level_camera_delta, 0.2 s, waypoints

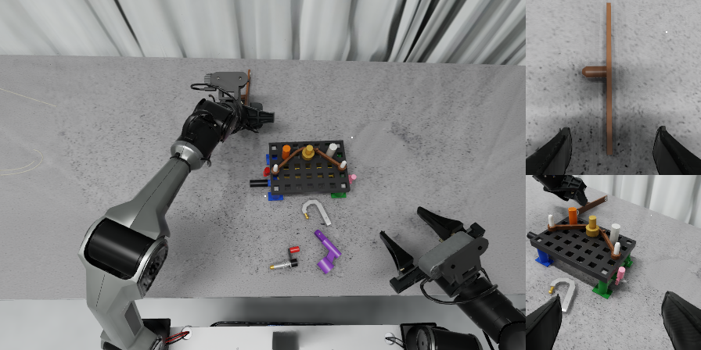R 247 576 135, -45 37 81, 84 -14 52, 70. L -47 687 433, 16 76 63, 99 -14 -8, 59. Camera 740, 0 93 37, 100 0 0

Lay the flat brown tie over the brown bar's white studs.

R503504508497502503501 L498498500500499499501
